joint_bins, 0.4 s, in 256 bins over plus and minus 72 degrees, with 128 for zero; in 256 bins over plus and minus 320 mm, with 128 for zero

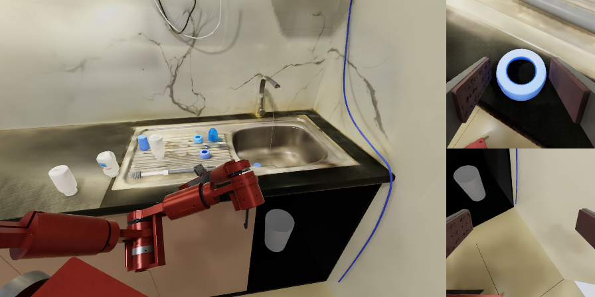R joints 79 -103 -67 -121 13 63 -30, 415 -361 -113, 74 -2 -67, -1 -100 2, 94. L joints -129 -103 147 -83 21 132 -99, 544 315 24, 34 61 -72, 88 -48 1, 53. Torso joints 589. Base. Head 23 34. Camera 101 21 529, 76 33 -56, 39 -92 -1

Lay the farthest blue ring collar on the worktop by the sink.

128 128 128 128 128 128 128 255 123 125 128 127 128 134 131 146 128 128 128 128 128 128
